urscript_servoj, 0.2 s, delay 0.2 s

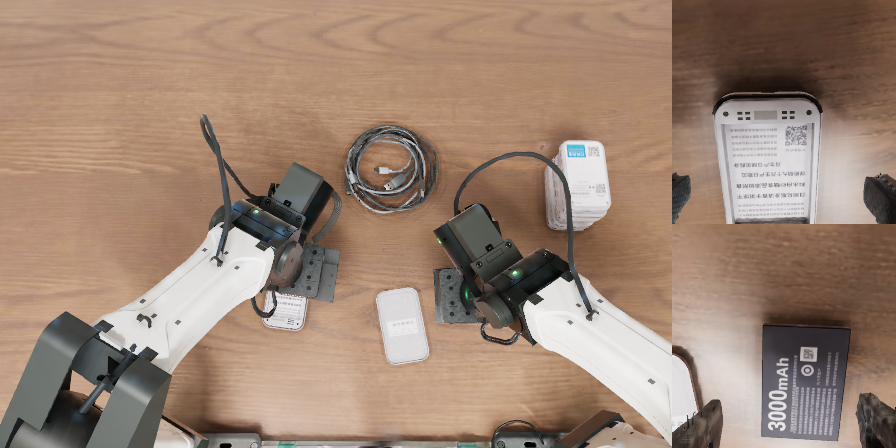R joints 34 81 39 -36 3 29, 216 -124 42, 20 6 -98, 6 -100 -5, 64. L joints -30 91 51 -43 0 -21, 240 116 49, 10 -5 -99, -16 -99 4, 79. Camera 26 38 890, 33 2 -95, 0 -100 -2
servoj([0.5870, 1.4109, 0.6810, -0.6317, 0.0486, 0.5092]) # right
rq_move(86) # right
servoj([-0.5184, 1.5849, 0.8846, -0.7582, 0.0081, -0.3591]) # left
rq_move(47) # left

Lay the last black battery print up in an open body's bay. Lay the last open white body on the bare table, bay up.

servoj([0.5883, 1.4699, 0.6787, -0.6256, 0.0442, 0.5517]) # right
rq_move(87) # right
servoj([-0.5279, 1.6442, 0.8809, -0.7596, 0.0054, -0.3896]) # left
rq_move(44) # left
